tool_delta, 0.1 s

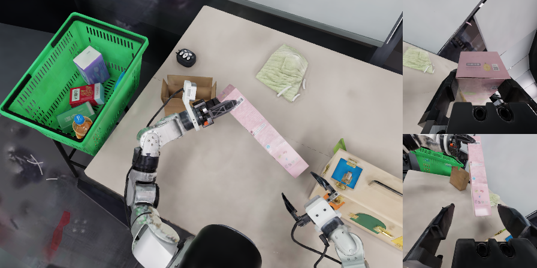R 234 868 293, -47 18 86, 78 -38 50, 78. L 72 791 491, 91 -16 38, 15 -72 -67, 56. Camera 1060, 0 89 45, 100 0 0

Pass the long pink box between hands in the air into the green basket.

R495502496499498501501 L545490489508516507459
